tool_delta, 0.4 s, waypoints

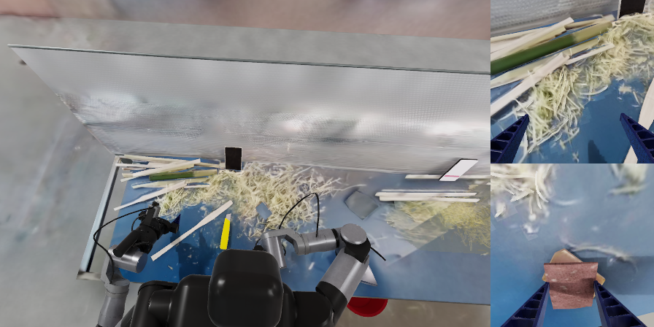R 101 1172 88, -1 100 0, 91 1 -41, 51. L -314 1083 285, 26 59 76, 94 1 -34, 103. Camera 1197, 2 90 43, 100 -2 0

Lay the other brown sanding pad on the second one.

R499500506500500500519
